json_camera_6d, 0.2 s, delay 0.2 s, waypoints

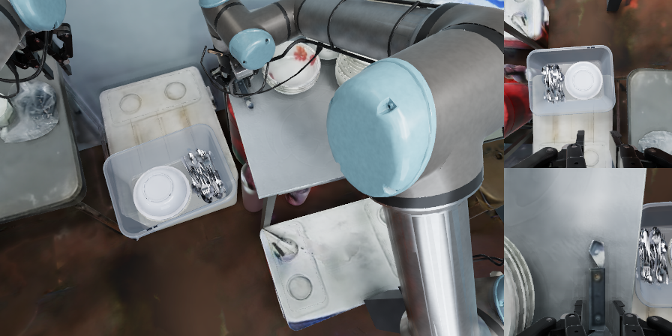R -30 -233 899, 12 35 93, -92 38 -2, 37. L -390 -197 648, 0 39 92, -95 30 -12, 30. Camera 756, 0 -39 -92
{"right": {"position": [-0.030, -0.233, 0.899], "rotation": [0.361, 0.856, -0.370, -0.924, 0.381, -0.020], "gripper": 0.037}, "left": {"position": [-0.390, -0.197, 0.648], "rotation": [0.323, 0.873, -0.366, -0.946, 0.298, -0.125], "gripper": 0.030}}

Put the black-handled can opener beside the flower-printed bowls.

{"right": {"position": [-0.031, -0.234, 0.896], "rotation": [0.360, 0.857, -0.368, -0.925, 0.381, -0.018], "gripper": 0.052}, "left": {"position": [-0.390, -0.197, 0.648], "rotation": [0.326, 0.870, -0.369, -0.945, 0.299, -0.131], "gripper": 0.030}}
